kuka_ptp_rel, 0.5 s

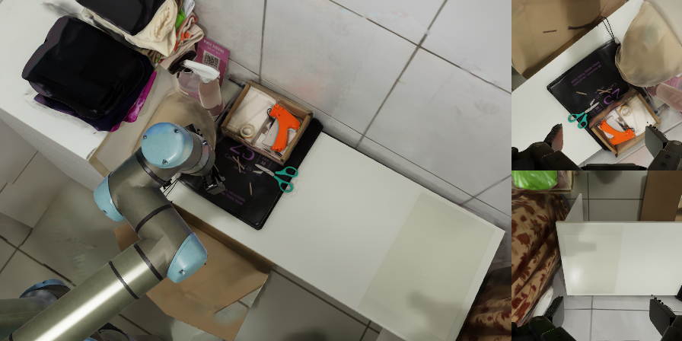R joints 46 -128 111 -96 -71 -40, 371 -326 427, 48 -1 -88, 0 100 -1, 88. L joints 69 -99 101 -108 -86 17, 515 235 355, 29 -2 -96, 58 80 15, 87. Camera 248 -34 1454, 26 15 -95, 51 -86 0

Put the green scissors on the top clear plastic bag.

L: PTP_REL {A1 -2.58, A2 22.40, A3 -9.06, A4 -3.81, A5 -2.66, A6 26.41}
